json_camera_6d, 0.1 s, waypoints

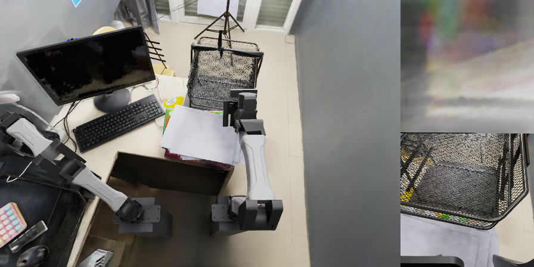R 148 -55 892, -2 -34 94, 100 -1 2, 74. L -645 77 967, -20 43 88, 17 -87 46, 58. Camera 984, 1 -46 -89
{"right": {"position": [0.148, -0.055, 0.892], "rotation": [-0.007, -0.941, -0.339, 1.000, -0.013, 0.016], "gripper": 0.074}, "left": {"position": [-0.645, 0.077, 0.967], "rotation": [-0.963, -0.247, -0.104, 0.173, -0.869, 0.463], "gripper": 0.058}}

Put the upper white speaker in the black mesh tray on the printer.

{"right": {"position": [0.148, -0.055, 0.893], "rotation": [-0.007, -0.941, -0.338, 1.000, -0.014, 0.016], "gripper": 0.074}, "left": {"position": [-0.609, 0.053, 0.923], "rotation": [-0.932, -0.299, -0.207, 0.181, -0.875, 0.450], "gripper": 0.017}}
